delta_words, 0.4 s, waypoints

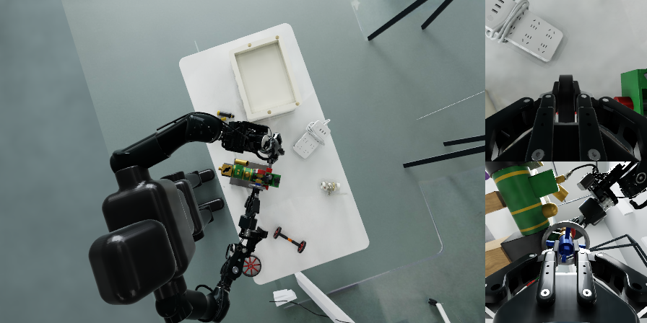R 58 1215 -78, 25 -1 97, 28 -96 -8, 24. L 167 1253 95, 45 89 -10, -24 1 -97, 21. Camera 1414, 0 100 4, 100 0 0

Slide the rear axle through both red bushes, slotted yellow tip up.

R right 0 close 5 L left 1 near 7 tipaway 0 close 21
